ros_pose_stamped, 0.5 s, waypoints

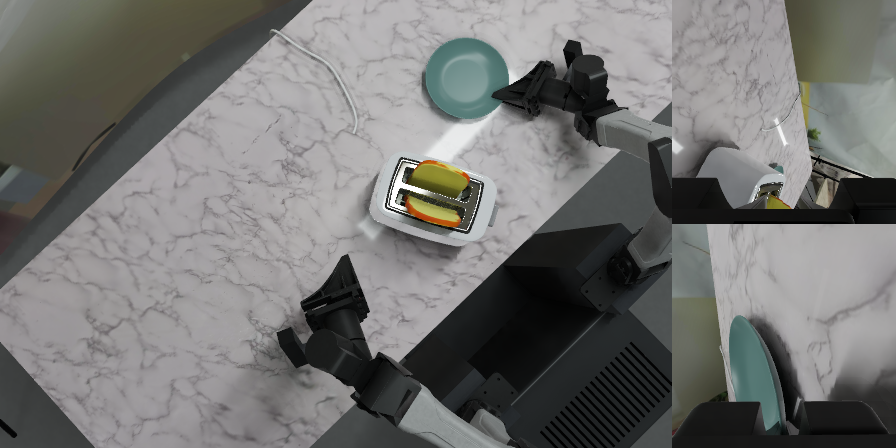R 451 -291 18, 83 24 -51, -49 -13 -86, 3. L 417 194 274, 76 -33 -56, 52 -21 83, 32. Camera 433 193 1320, 5 -3 -100, -70 -72 -1
right_pose: {position: {x: 0.4507, y: -0.2910, z: 0.0181}, orientation: {x: -0.693, y: 0.523, z: -0.295, w: 0.399}}
right_gripper: {position: 0.0035}
left_pose: {position: {x: 0.4174, y: 0.1939, z: 0.2737}, orientation: {x: 0.734, y: 0.490, z: 0.252, w: 0.396}}
left_gripper: {position: 0.0318}

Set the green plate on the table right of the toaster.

right_pose: {position: {x: 0.4469, y: -0.2934, z: 0.0048}, orientation: {x: -0.696, y: 0.531, z: -0.285, w: 0.389}}
right_gripper: {position: 0.0000}
left_pose: {position: {x: 0.4179, y: 0.1931, z: 0.2729}, orientation: {x: 0.735, y: 0.490, z: 0.251, w: 0.396}}
left_gripper: {position: 0.0322}
